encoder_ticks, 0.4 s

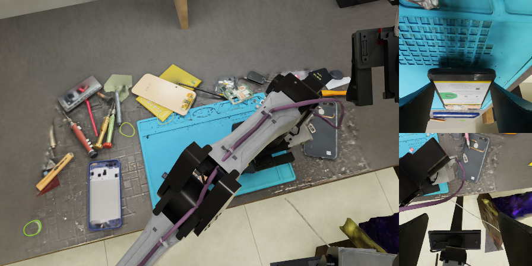R joints -11 85 112 -88 -5 -9, 272 -273 321, 49 0 -87, -1 -100 0, 87. L joints -52 148 134 -85 -3 25, 278 -91 27, -6 17 -98, -98 -21 3, 70. Camera 50 38 809, 36 -5 -93, -13 -99 0
1922,3015,3317,1049,1990,1943,87,1452,3734,3568,1078,2013,2334,70

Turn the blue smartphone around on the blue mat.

1922,3015,3317,1049,1990,1943,87,1453,3729,3590,1080,2009,2339,59
